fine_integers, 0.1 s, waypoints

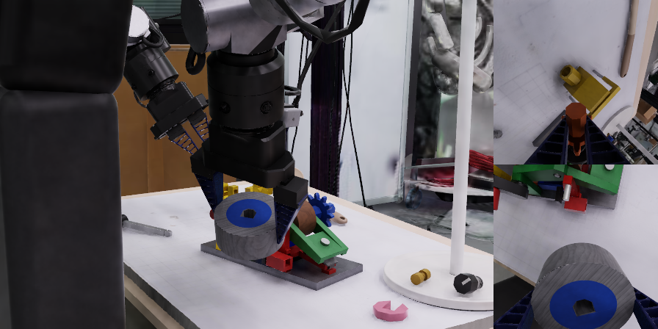R 166 -129 119, 23 32 -92, 50 -85 -18, 90. L 309 297 120, 44 -40 -80, 81 -22 55, 18. Camera -261 -909 385, 47 86 -21, 88 -48 0
16583,-12911,11874,-27554,-6991,-4479,8992,30942,29748,12004,20556,14464,1715,1791

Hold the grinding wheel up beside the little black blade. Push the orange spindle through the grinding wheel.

16583,-12911,12674,-27336,-6656,-4807,4892,31345,28392,12504,20566,14354,1694,0
